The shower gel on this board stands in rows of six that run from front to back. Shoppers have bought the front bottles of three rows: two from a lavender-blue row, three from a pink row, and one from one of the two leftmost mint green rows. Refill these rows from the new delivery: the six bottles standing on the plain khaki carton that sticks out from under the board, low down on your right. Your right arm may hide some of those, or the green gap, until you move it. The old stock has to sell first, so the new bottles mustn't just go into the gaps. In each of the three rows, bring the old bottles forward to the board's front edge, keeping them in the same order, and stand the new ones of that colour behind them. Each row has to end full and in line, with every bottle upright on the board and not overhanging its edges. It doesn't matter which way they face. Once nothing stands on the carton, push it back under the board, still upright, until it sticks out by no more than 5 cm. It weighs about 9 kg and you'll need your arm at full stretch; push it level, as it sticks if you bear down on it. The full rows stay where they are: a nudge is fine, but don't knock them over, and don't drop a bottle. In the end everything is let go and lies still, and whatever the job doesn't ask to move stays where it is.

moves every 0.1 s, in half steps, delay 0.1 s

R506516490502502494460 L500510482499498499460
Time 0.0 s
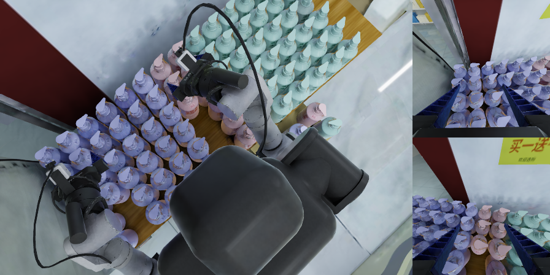C580 R478721346434558549560501580104e559718277 L401721273454557568583499556103e465718186

R514534481505504488460 L501522463497498497460
R518550468503502487467e547500486 L501532448494498498467e497490428
R522556463502504486486e559496491 L502536440493496496485e494484414
R526562462498504485495 L509542439491496498495
R520558459495504488500 L514542443493496496500
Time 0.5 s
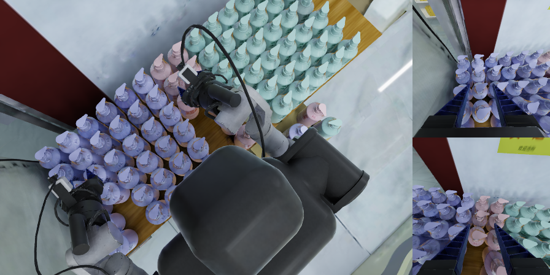C580 R483731340443563553563493577057e566717273 L402728262454561565581499559057e467717174

R523560462491506492500e545494486 L522546445491496495500e524482433
R523562459487504497500e555490498 L525544448493496496500e524476431
R528562466487502497500 L534546453493498496500
R525556466484504500500 L536544457493496493500
R516536479490504499500e535490509 L524528476496496496500
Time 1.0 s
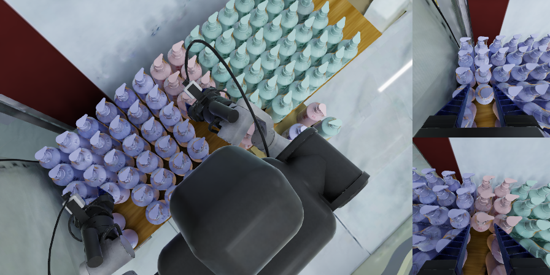C580 R488746331448570549566497575057e576716269 L408740249455567559579499561056e475712160

R506516490e527490530 L522522485497498497500e511484472
R500506497 L526524483497498497500e508482467
R500504497 L526524480494500498500
R501502499497500500500 L522518487
Re513494522 L511510494
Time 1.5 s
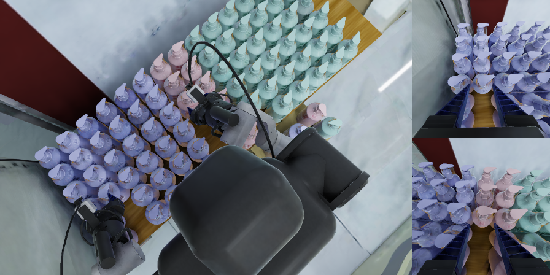C580 R490749328448572547567500574057e580715271 L414746244455570556578499563056e480709154

R503500503e513492525 L511510494499498499500
L509510492e496492486
L511508494e492490482
L509508492497500500500
L510508495
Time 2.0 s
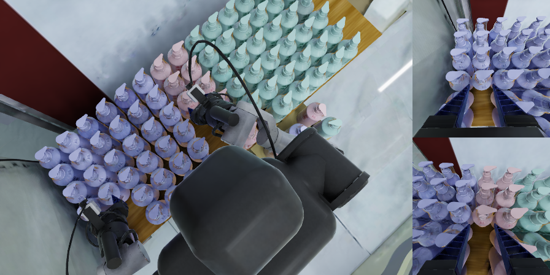C580 R490749328448572546567500574057e581714274 L416748243455571555577500564056e481707152

L510508495
Re508496515 L510508495499498499500
Re508496515 L505504497e491496492
Le487496491
hold
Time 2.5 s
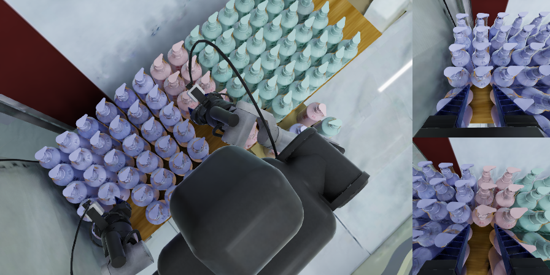C580 R490750329449572547567500574057e582713275 L418750242455572553576500565056e482707151

hold
hold
R497502500500508500500
R496502499500516500500
R491506495500526500500
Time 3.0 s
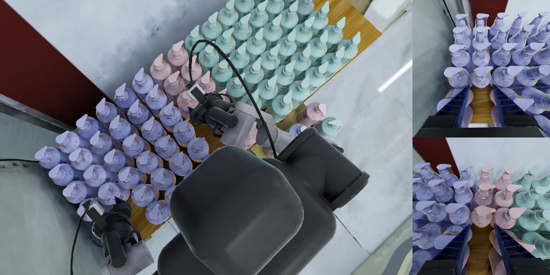C580 R490749329450572549570500571057e580714275 L418750242455572553576500564056e482707150

R490506494500534500500
R483520501497522500500e467508513 L491516508
R480530514497512500500e486500543 L483532517
R485536529 L479544521
R482534524 L479540524
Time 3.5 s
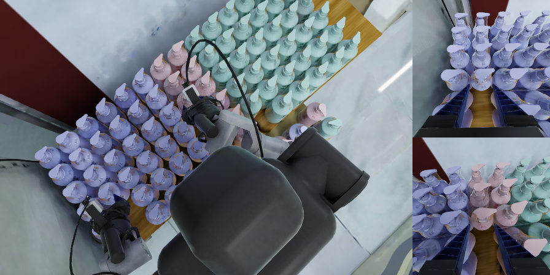C580 R486754331461572557583501556057e572716274 L416753244455571554577500564056e480708152

R491528522 L484530518e475510516
R491522519e502494537 L487524515e478506510
R493520517e504492541 L489522512
R492516515 L491520510
R494514510 L493516507
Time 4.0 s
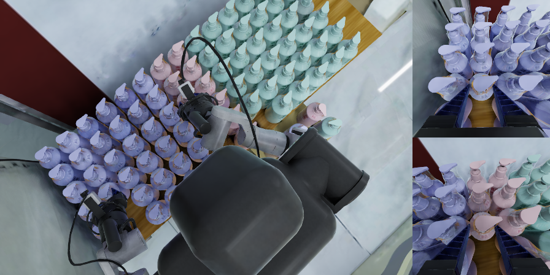C580 R483760336461572558583500556057e570716281 L412760249455572553577500564056e476710156

R496512510 L495514506
R500508506500500500460 L497508503499500499460
R501504501500500500460e503496511 L500504500499500499460
R501502501501500499460e503496511 L500502500500500500460
R500502500501500499467 L500502500500500500468
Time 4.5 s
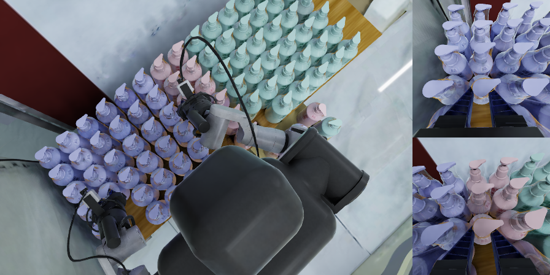C580 R482761337461572558583500556034e570715282 L411761250455572553577500564033e475711158

R503502500500500500467 L501502499500500500468
R503502500499500499467 L501502499500500500468
R503492500 L501492499
R503482500 L500482500
R499482501 L499484501
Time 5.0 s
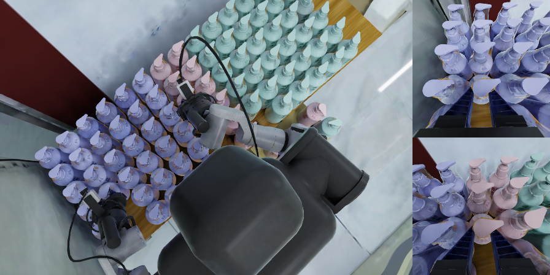C580 R483761336462573557583500556034e570715283 L411761249456573553577500564033e475711158

R493484507 L495484506
R491484508 L495486506
R492486506 L495486506
R493486507 L495488506
R493486507 L495488506
R495490506 L496492504e490498496
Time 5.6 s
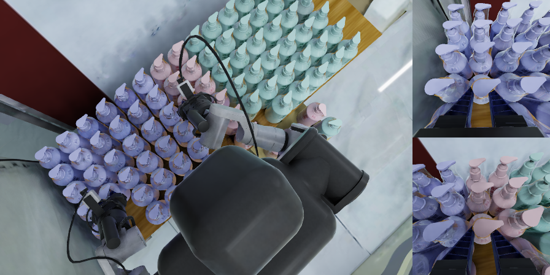C580 R483760336462573557583500556034e570715283 L411760249456573553577500564032e474711157

R496494502 L496494502e490498496
R499496501 L500496503
hold
hold
hold
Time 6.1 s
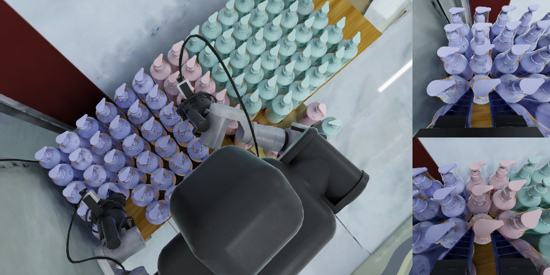C580 R482759337461572557583500556034e570715284 L411760250455572553577500564032e474711157

hold
R509500490500498500490 L508500491
R517500478500494500490 L516500479
R534504458500488500490 L533502460
R544506445500486500490 L544502448
R549508439499486499490 L549504442
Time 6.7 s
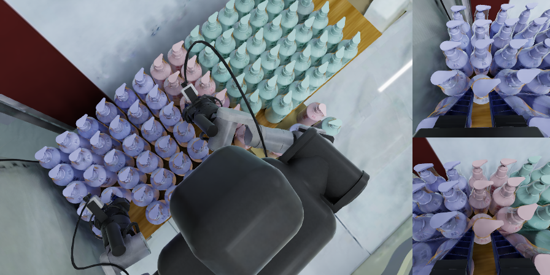C580 R487759332457571556579500561034e578714281 L415759244455571553576500564032e479707152

R547504441499484499490 L549504442
R549502442499484499490 L549504442497500497490
R549504442499484499490 L549504442
R547504441499484499490 L548502443
R549504439499486499490 L549502442
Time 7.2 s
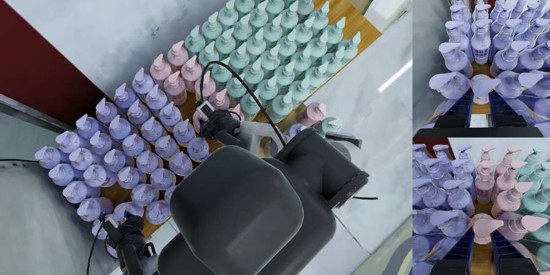C580 R499759317450572549570500572034e596706276 L427759230455572553576500564032e492695140

R549504439499486499490 L548504443
R549504439497484497490 L545504446
R550504440497484497490 L531504466
R550504440499486499490e553440464 L515504484
R532506461497492500490e531464471 L504500496
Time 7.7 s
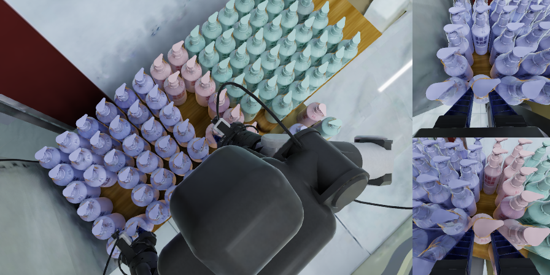C580 R509759305445572542560499580034e610694271 L436760219456573553576500565032e502682134

R528506466496494499490 L503506497
R531500468500492500490 L503510497
R535506461497492497490 L503512497
R521506473497496497490 L503508497
R514502481499496499490 L501504499
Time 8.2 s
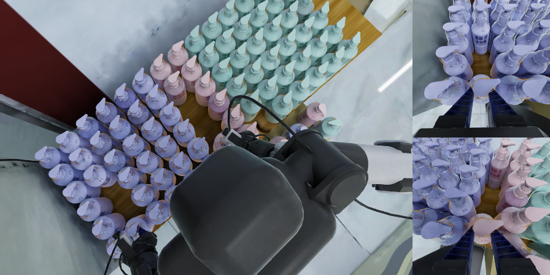C580 R517760295442572537553500585034e618683266 L437761219456572553577500564032e502682134

R516500479500496500490 L501504499
R519504479499496499490 L503504497
R517504481 L501502499
R513504485499498499490
R510504485
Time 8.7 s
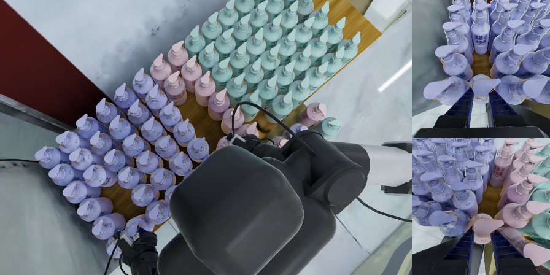C580 R520759291440572535550499587034e620679264 L437761219456572553577500564032e502682134

R509504490
R508506491497500497490
R505510494
R504512496
R504512496
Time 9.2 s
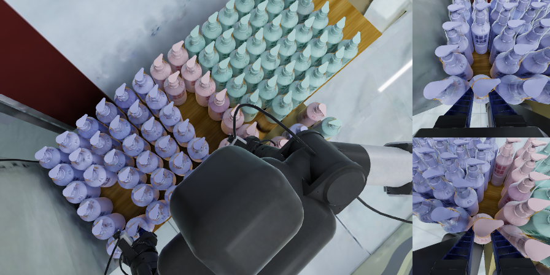C580 R521760290440573534549499587034e621678264 L437761219456573553577500564032e502682134

R503508497
R503504497
R503504497
R503504497
R503504497
R503502497
R503502497
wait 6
R500500500500500500517 L500500500500500500518
R500500500500500500517 L500500500500500500518
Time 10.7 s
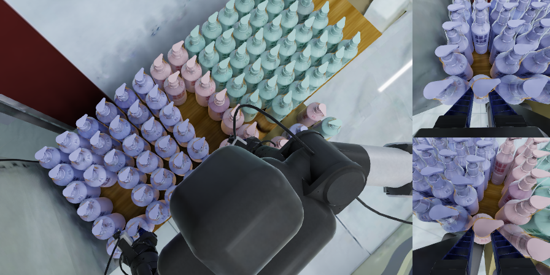C580 R521761290440573534549499587035e621678263 L437761219456573553577500564033e502682134

R500500500500500500514 L500500500500500500515
R503504500 L502506494
R503504500 L502506494
R503504500 L501506496
L503504497
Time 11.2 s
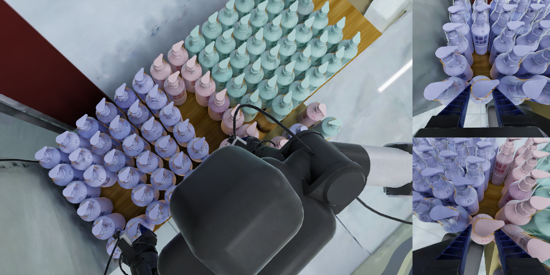C580 R521761290440573534549500587050e621677262 L437761219456572553577500564049e503681134

R511486494503498508500 L512484487506500505500
R522470487508498515500 L521468476512500511500
R540458479511494521500 L525448469519500514500
R544444478514492529500 L525432469527500521500
R533452490514490523500 L508448485519500517500
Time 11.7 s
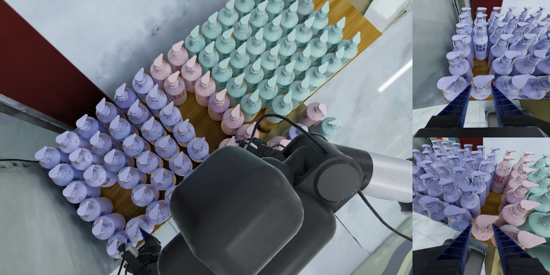C580 R524752287428560536545501589050e623667251 L440751216449560562577499564049e509671132

R521460503512490519500e466470408 L489466509513500512500
R498476533506498511506 L467480537507500507506
R482492556503506503506 L458496551501500501506
R464494564501506501500 L451494561500500500500
R461496562500506500500 L451498561499500499500
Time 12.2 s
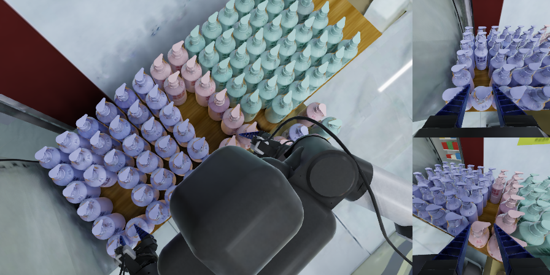C580 R525746294422549538544500590055e620663240 L435746221445552565577500564055e509672133

R461496562501506499500 L451498561497500497500
R460496560500508500500 L453498559497500497500
R458498559499508499500 L453496562497500497500
R457498558500508497500 L453498559494500495500
R451498555498510496500 L453498559494500492500
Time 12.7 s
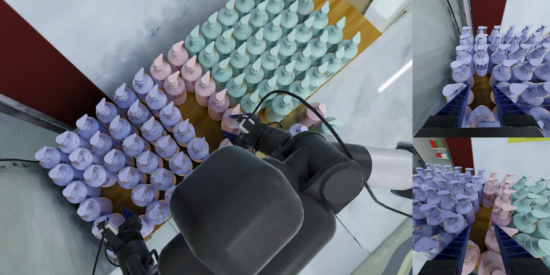C580 R516746310426551545552500586055e622674265 L423748235447558562577500564055e496693140

R449498554497512495500 L451500561493500493500
R445496550498514496500e452568557 L453502559493500493500
R443498549497516495500e443576543 L453502559491500492500
R440500546494518495500 L451504558490500491500
R439500545494518495500 L451504558490500491500
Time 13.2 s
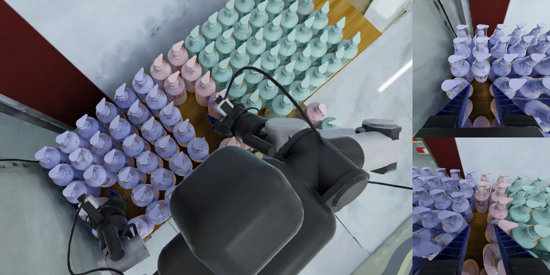C580 R503747324437557552564500577055e610691282 L411749250453568557576499564055e476709154

R437502541493518493500 L464502540493500496500
R437502541494518492500 L476500527497500497500
R436502542493520493500 L491502510
R441504539493520493500 L495498503
R463500526496512496500
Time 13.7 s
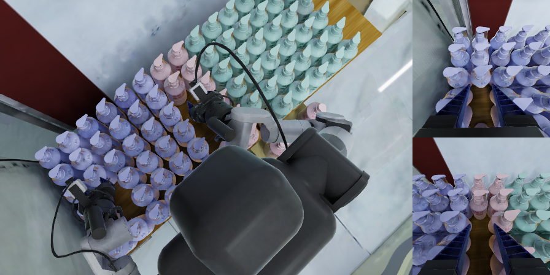C580 R488749334451565558577500564055e586708290 L405750258456572554577499564055e464713165

R470500519496508496500
R473504521496510496500
R469500523497510497500e444512503
R477502517497510497500e452510500
R485500511499506499500
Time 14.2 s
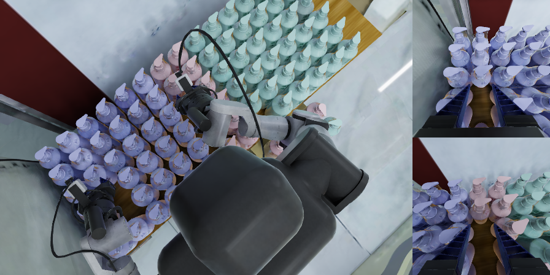C580 R480749339459569559582500557055e570712293 L405750257456572554577499564055e463713165

R488500511499504499500
R488500511497504497500
R489500509
R491500508499504499500
R491502508
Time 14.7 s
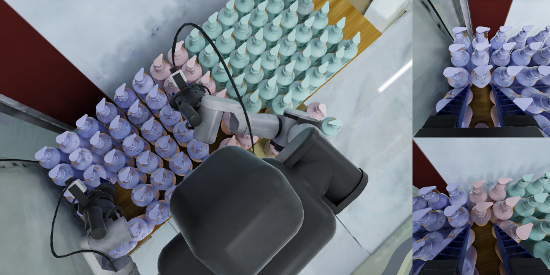C580 R477749342462571560584500554055e564712294 L405750257456572554576499564055e463713165

R491500508499504499500
R492500509
R493498505
hold
hold
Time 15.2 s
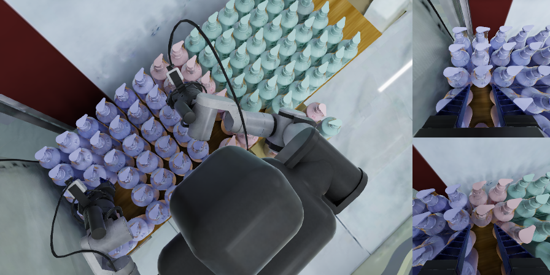C580 R475750343464572560585500552055e561712295 L405750257456572554576499564055e463713165

hold
R494516513500496500500 L491516510
R489530525500490500500 L480530520
R488538535501494499500 L477538525
R486536533 L479536527
R487528523 L484528521
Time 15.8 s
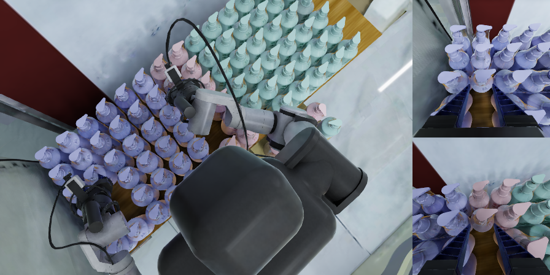C580 R473755348461571558583500556055e561711296 L401755261455572553576499565055e462714168

R490520518 L488522516
R490518515 L490520515
R491516513 L492518515
R492512512 L494514510
R492510509 L495510509
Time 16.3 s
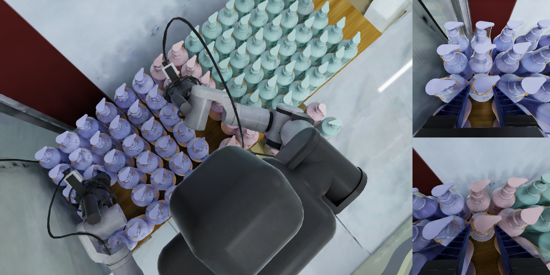C580 R470761352461572558583499556055e558711297 L397761265456572553576499565055e460715172

R496506504 L498506506
R499500501499498501460 L502502504499502501460
R499498501499498501460 L503500503499502501460
R502498504500500500460 L503500503500500500460
R501498501501500499467 L501500501500500500468
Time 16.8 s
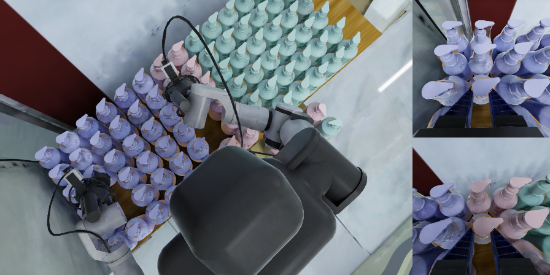C580 R469762352461572557583500556033e558711298 L397762266455572553576500564032e459715173

R501498501501500499468 L501500501500500500468
R499498501500500500468 L501500501500500500468
R499488501 L501490501
R499480501 L501480501
R497480503 L500482503
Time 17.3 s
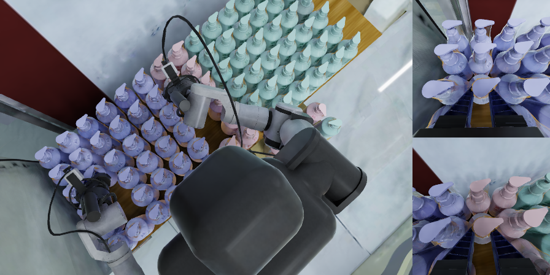C580 R470762352462573557583500556033e558711298 L398762265456573552576500565032e459715174

R492482506 L495482506
R493486505 L492484506
R493488505 L492486506
R493488505 L495488506
R493490505 L495488506
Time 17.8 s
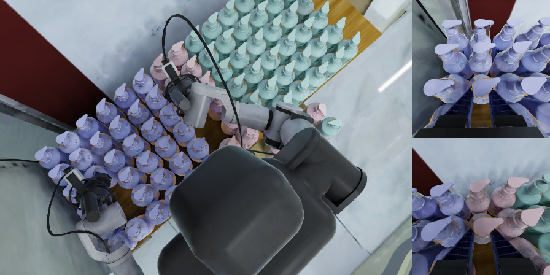C580 R470761352462573557583500556033e558711298 L398761265456573552576500565032e459715173

R495492503 L495490506
R496494502 L496494502
R499496501 L497496500
hold
hold
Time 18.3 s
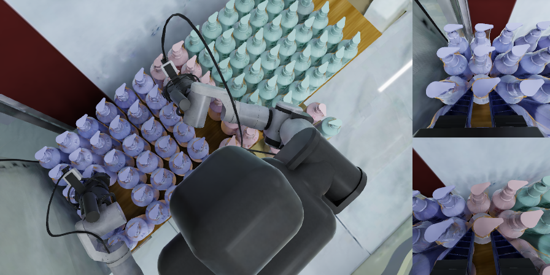C580 R469759353461572557583500556033e558710298 L397759266456572553576500564032e459715173

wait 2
R508500488500498500490 L509500490
R517500478500494500490 L519500479
R533506460500490500490 L532502461
R545508446499488499490 L544502451
R549506439499486499490 L549504445
